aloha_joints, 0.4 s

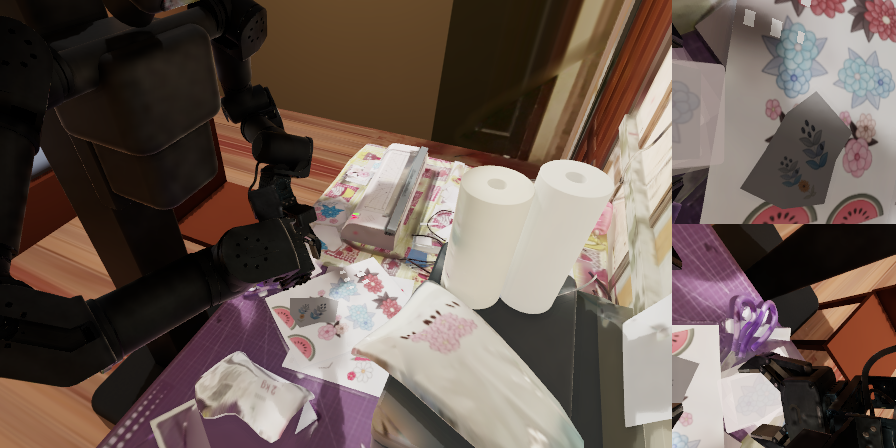R joints -46 -47 79 -117 -1 10 73, 243 -50 149, -44 37 -82, 64 77 0, 89. L joints 24 26 -28 -133 34 70 28, 216 88 27, 40 -22 -89, -48 -88 0, 86. Camera 597 -502 754, -33 69 -65, 90 43 -1
[0.412, 0.449, -0.486, -2.326, 0.597, 1.226, 0.486, 0.81, -0.808, -0.821, 1.373, -2.034, -0.021, 0.176, 1.275, 0.84]

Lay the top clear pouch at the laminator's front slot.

[0.414, 0.452, -0.488, -2.325, 0.596, 1.219, 0.487, 0.64, -0.808, -0.821, 1.373, -2.034, -0.021, 0.176, 1.275, 0.84]
